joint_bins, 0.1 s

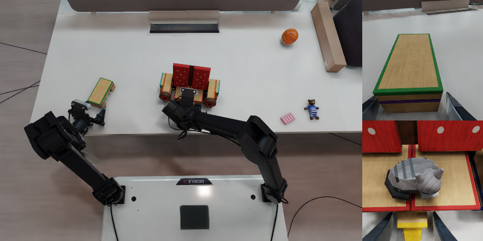R joints 54 123 84 -25 41 54, 375 18 26, 70 -12 -70, -17 -98 -1, 49. L joints 39 118 34 59 58 22, 380 427 20, 90 -35 -26, -37 -93 0, 80. Camera -42 57 907, 36 -1 -93, -1 -100 1

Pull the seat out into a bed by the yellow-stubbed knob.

128 128 127 128 128 128 142 128 128 128 127 128 128 235
